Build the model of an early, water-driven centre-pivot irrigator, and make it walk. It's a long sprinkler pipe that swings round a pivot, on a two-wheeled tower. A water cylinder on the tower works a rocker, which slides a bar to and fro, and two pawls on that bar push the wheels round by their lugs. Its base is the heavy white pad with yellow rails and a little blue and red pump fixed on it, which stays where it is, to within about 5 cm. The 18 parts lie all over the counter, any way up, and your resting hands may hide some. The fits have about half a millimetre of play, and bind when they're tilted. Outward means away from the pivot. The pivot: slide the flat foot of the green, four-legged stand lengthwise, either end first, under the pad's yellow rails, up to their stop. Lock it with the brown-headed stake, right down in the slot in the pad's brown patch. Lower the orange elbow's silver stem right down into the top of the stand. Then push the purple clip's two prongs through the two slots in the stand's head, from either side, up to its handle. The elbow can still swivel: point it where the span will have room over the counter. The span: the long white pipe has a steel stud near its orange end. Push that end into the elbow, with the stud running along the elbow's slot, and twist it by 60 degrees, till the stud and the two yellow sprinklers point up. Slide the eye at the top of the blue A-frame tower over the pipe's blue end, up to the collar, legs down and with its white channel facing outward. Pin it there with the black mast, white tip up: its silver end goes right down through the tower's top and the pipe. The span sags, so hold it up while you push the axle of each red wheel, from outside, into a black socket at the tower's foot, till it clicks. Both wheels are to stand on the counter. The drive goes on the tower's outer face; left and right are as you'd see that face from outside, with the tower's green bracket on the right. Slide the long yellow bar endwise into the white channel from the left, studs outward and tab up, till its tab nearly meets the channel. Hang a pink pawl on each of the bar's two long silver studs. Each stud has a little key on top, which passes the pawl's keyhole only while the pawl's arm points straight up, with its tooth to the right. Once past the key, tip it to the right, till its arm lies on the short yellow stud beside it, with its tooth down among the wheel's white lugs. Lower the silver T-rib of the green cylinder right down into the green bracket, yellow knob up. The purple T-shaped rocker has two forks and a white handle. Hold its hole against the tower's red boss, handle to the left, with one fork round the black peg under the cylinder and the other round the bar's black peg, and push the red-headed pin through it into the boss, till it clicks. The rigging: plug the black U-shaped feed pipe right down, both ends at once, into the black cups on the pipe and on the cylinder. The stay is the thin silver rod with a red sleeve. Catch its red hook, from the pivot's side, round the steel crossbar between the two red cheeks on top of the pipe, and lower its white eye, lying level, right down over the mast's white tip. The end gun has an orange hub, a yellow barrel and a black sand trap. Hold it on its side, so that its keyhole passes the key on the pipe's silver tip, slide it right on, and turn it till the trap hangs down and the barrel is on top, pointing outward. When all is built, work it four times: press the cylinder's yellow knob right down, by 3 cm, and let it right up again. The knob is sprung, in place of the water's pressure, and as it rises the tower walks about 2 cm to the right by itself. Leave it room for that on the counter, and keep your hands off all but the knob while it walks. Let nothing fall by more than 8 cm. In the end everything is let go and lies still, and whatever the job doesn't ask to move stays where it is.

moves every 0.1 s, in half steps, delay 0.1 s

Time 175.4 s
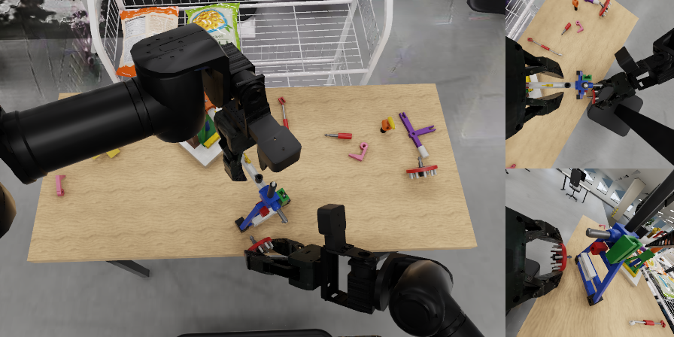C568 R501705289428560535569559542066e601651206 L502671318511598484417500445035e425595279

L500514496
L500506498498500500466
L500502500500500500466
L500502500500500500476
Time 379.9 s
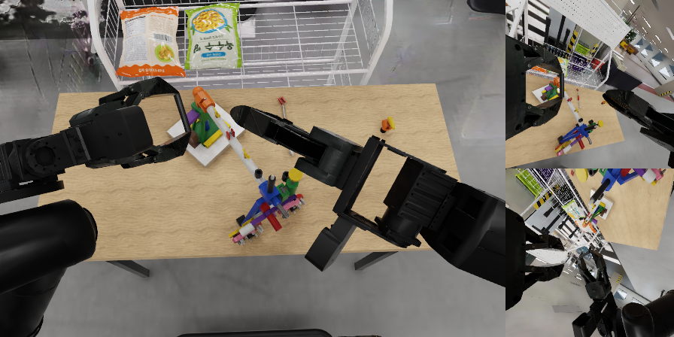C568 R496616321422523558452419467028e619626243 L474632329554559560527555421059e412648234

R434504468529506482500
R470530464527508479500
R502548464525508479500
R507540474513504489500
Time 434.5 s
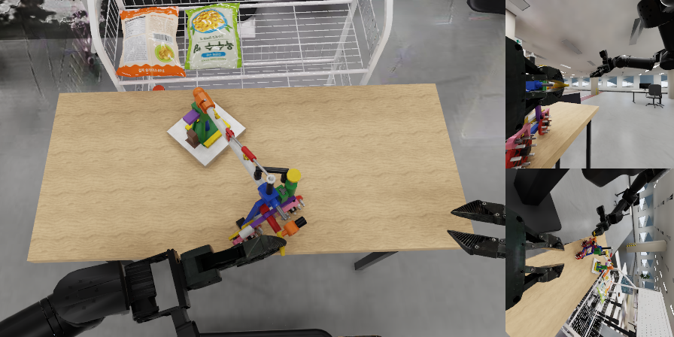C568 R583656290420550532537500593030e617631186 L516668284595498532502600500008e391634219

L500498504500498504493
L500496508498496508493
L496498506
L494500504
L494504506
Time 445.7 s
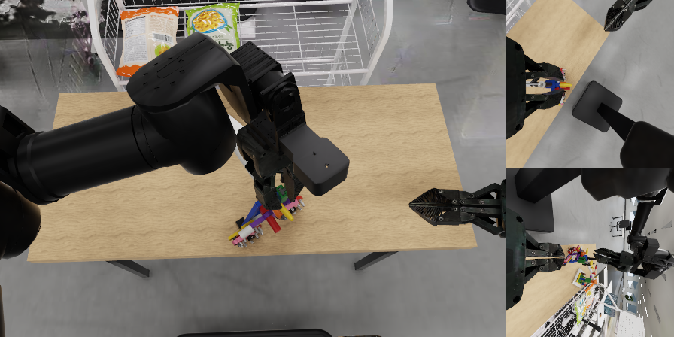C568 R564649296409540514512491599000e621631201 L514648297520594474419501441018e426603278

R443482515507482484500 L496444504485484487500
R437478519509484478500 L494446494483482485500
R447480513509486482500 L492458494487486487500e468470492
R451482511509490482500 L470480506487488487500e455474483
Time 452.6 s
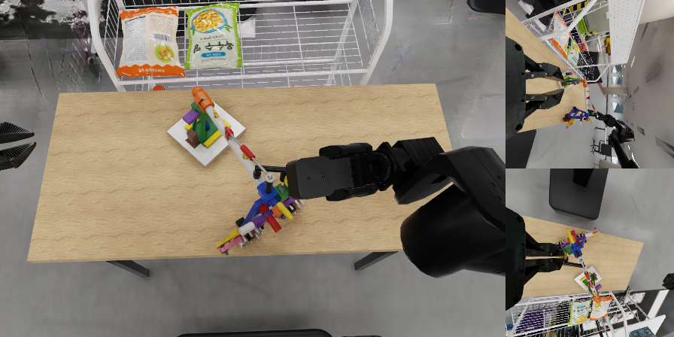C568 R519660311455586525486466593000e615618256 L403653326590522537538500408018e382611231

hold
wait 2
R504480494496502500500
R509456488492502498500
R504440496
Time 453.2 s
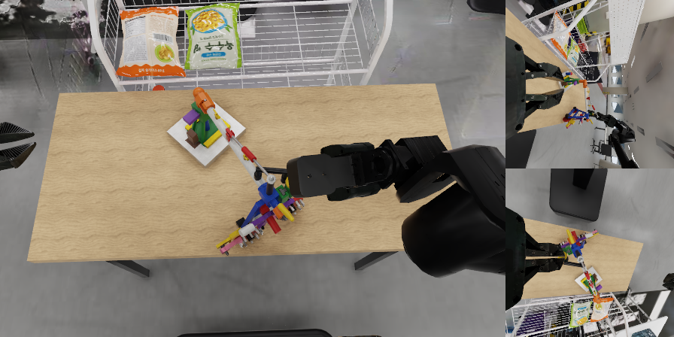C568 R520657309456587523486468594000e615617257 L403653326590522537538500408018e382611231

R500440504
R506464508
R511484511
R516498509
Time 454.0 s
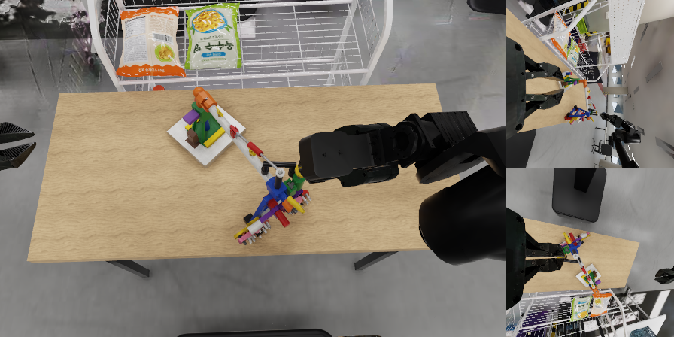C568 R522648311456587523486468594000e615612259 L403653326590522537538500408018e382611231

R510506507
R506502502
hold
hold
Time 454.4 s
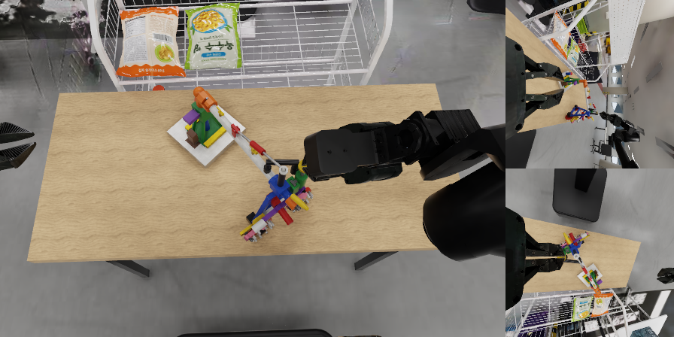C568 R524648312456587523486469594000e616612258 L403653326590522537538500408018e382611231

hold
R504508504
R505512510
R509514515
R507510510
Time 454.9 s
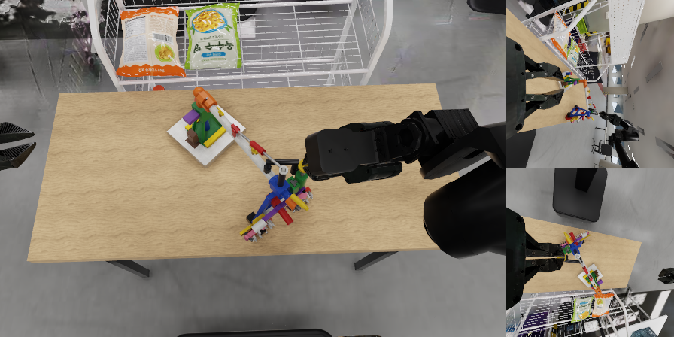C568 R524650313456587522486469594000e617613257 L403653326590522537538500408018e382611231

R504512504
R502516502
R502520500
R504524498
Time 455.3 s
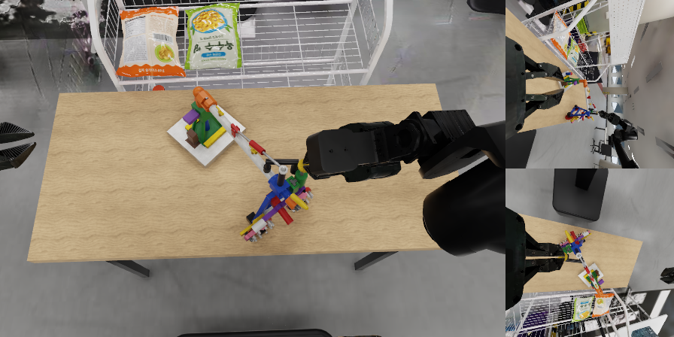C568 R525652314456587523486468594000e617613256 L403653326590522537538500408018e382611231

R504528496
R504530496
R504524494
R504526494
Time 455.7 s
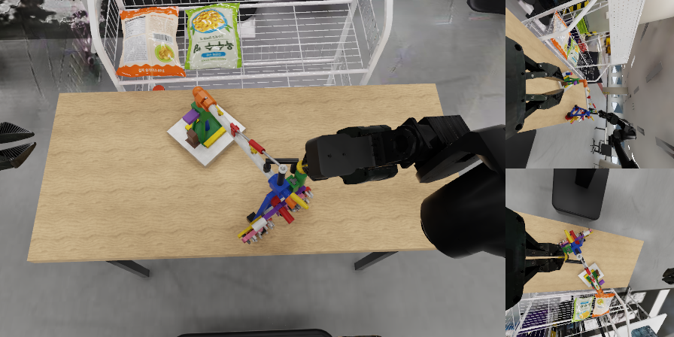C568 R524654315455586524486467593000e618615255 L403653326590522537538500408018e382611231

R504530494
R504532494
R504532494
R504526494
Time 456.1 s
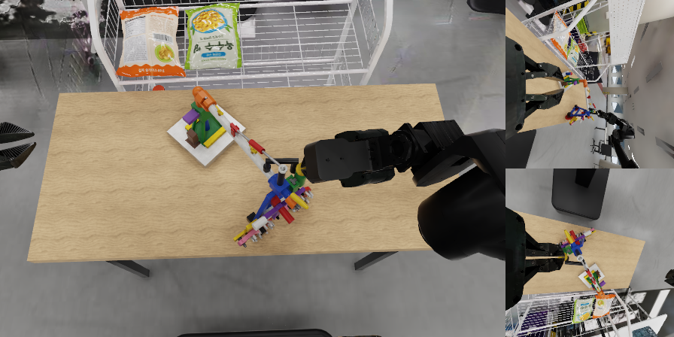C568 R524657315455586524486467593000e618616254 L403653326590522537538500408018e382611231

R504524494
R504524494
R504524494
R504524494
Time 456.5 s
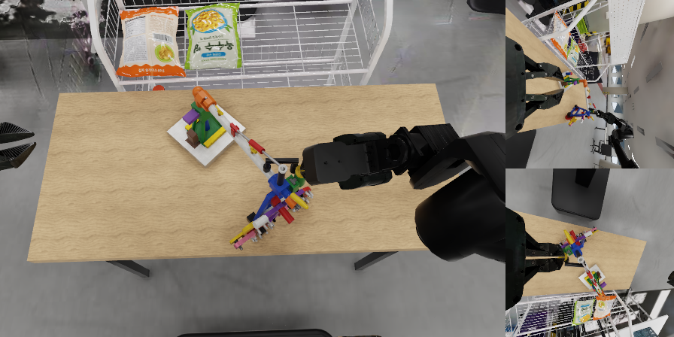C568 R524659315455586524486467593000e618617253 L403653326590522537538500408018e382611231

R506524492
R500500500500500500500
hold
hold
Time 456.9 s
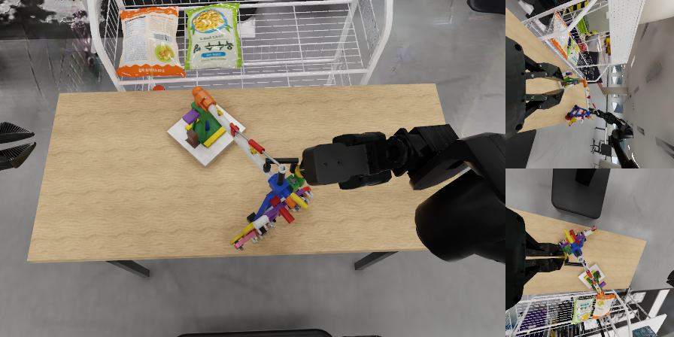C568 R524660315455586525486466593000e618617253 L403653326590522537538500408018e382611231

hold
R504480496496502500500
R509456490494504498500
R502440498
R496440502
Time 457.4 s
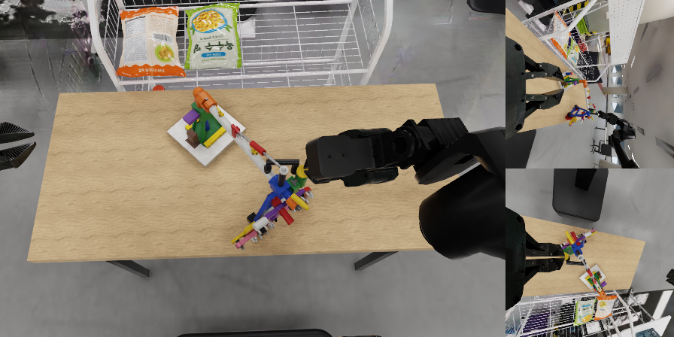C568 R525654314456587523487469594000e617615255 L403653326590522537538500408018e382611231

R504462508
R509484513
R513496511
R514500509
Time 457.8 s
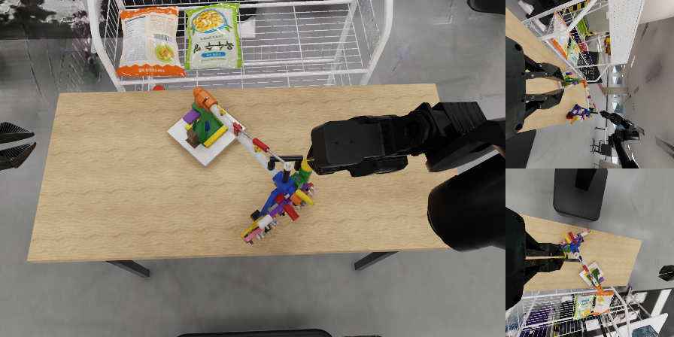C568 R526648315456587523487468594000e617612257 L403653326590522537538500408018e382611231

R514506509
R512508509
R508506506
R504502502
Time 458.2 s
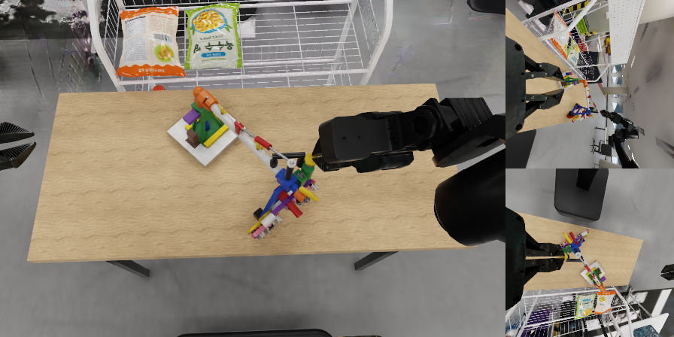C568 R528649317456587523487468594000e618612255 L403653326590522537538500408018e382611231

hold
hold
hold
hold
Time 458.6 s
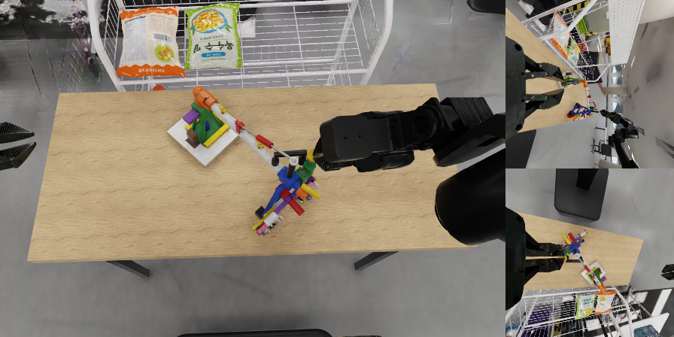C568 R529649317456587523487468594000e619612255 L403653326590522537538500408018e382611231

hold
R502506508
R503510514
R503512516
R500510508
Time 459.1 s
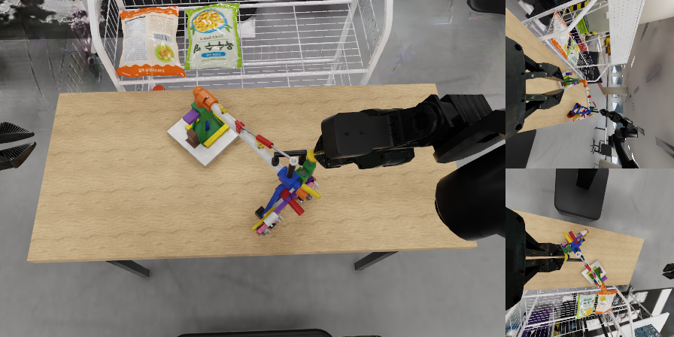C568 R529650319456587523487468594000e619612255 L403653326590522537538500408018e382611231

R500512502
R498518500
R500514500
R500516498
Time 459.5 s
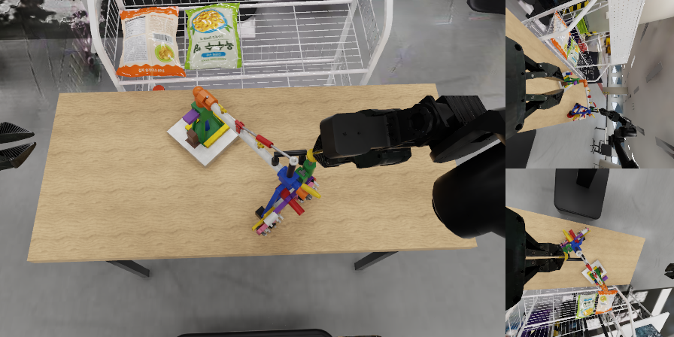C568 R529652320456587524487468594000e618613255 L403653326590522537538500408018e382611231

R500522496
R502528494
R502532494
R502534494
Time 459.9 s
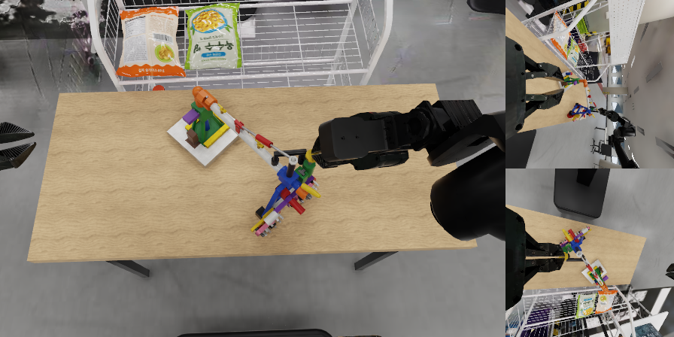C568 R529654320456586525487466593000e619614254 L403653326590522537538500408018e382611231

R502534492
R502526492
R502524492
R502526492
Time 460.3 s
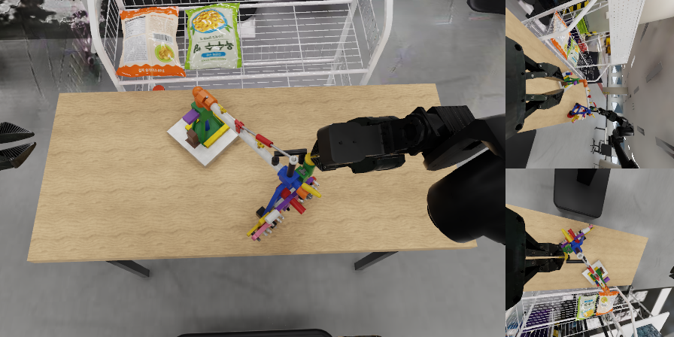C568 R529657320456586525487467593000e619615253 L403653326590522537538500408018e382611231

R502524492
R502524492
R500524492
R502526492
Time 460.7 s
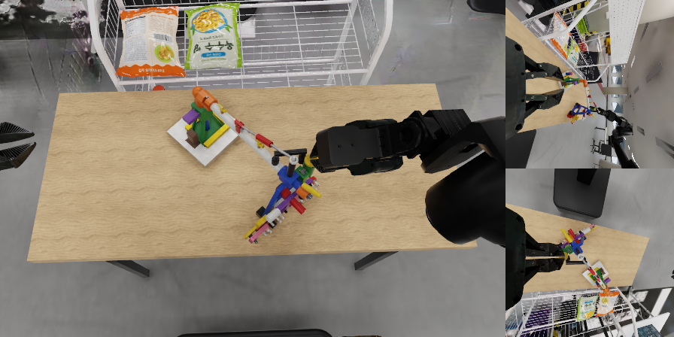C568 R529659320456586525487466593000e619616252 L403653326590522537538500408018e382611231

R502524492
R502522492
R500500500500500500500
hold
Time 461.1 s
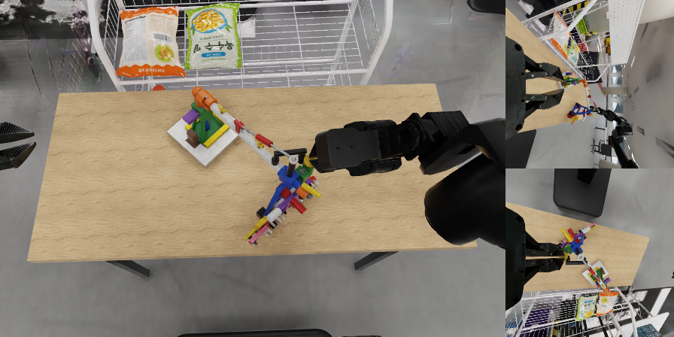C568 R529660321455586526487466593000e619616252 L403653326590522537538500408018e382611231

hold
R500504498
R500482492496500500500
R503460484492500498500
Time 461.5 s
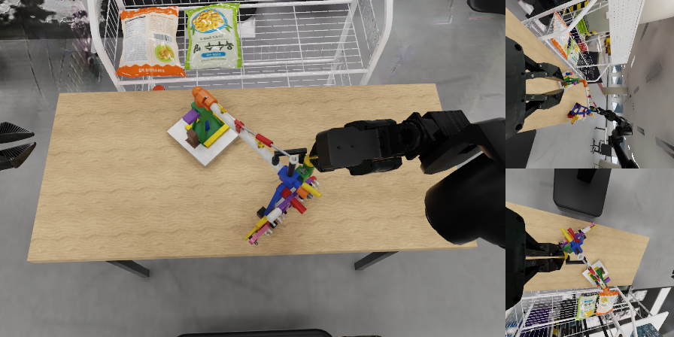C568 R529659321455586526487465593000e619616252 L403653326590522537538500408018e382611231

R498442494
R496438504
R502460508
R507482510
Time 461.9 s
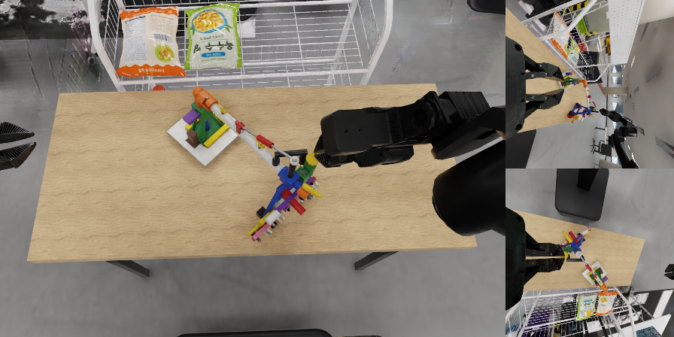C568 R529650319456587522487469594000e618613255 L403653326590522537538500408018e382611231

R511496511
R508498506
R506502504
R508504506
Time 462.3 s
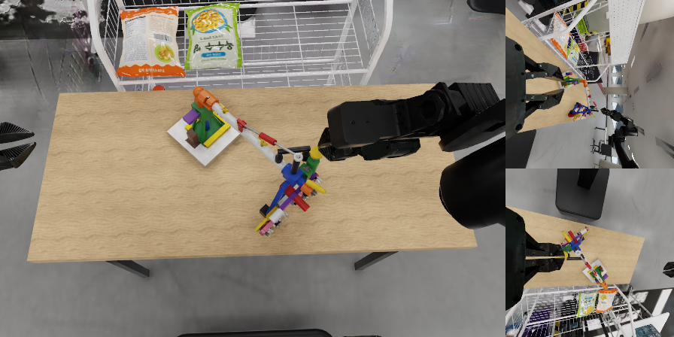C568 R531648321456587523487468594000e619612255 L403653326590522537538500408018e382611231

R509506511
R508506506
R504502502
hold
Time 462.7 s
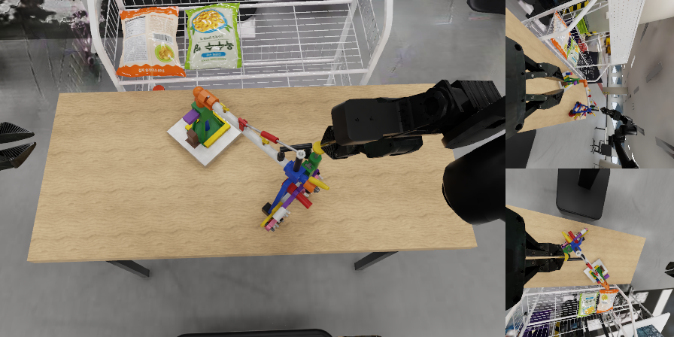C568 R532649322456587523487469594000e619612254 L403653326590522537538500408018e382611231

hold
hold
R498506504
R496512508
R496518504
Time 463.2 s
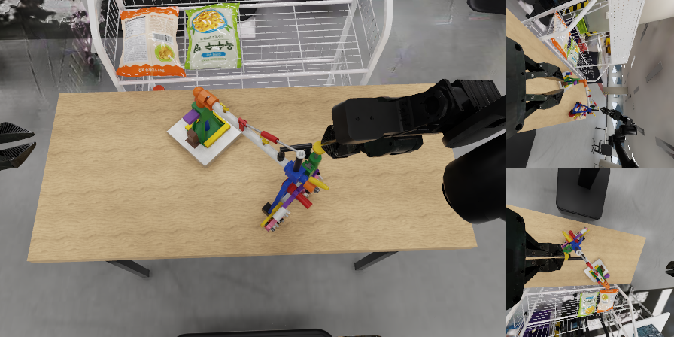C568 R532649322456587523487469594000e619612254 L403653326590522537538500408018e382611231

R498522500
R498514500
R500516498
R500522498
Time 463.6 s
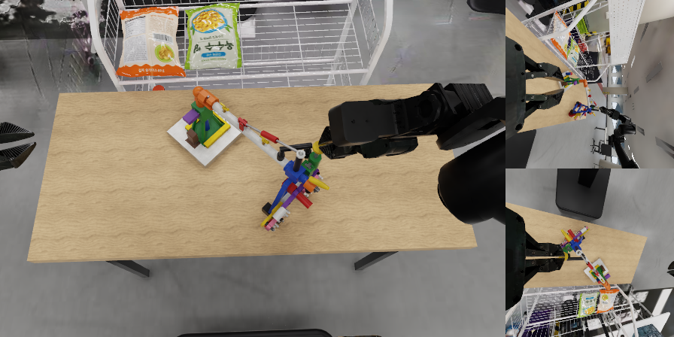C568 R532652323456587523487468594000e619613254 L403653326590522537538500408018e382611231

R500528496
R502532494
R500526492
R502526492
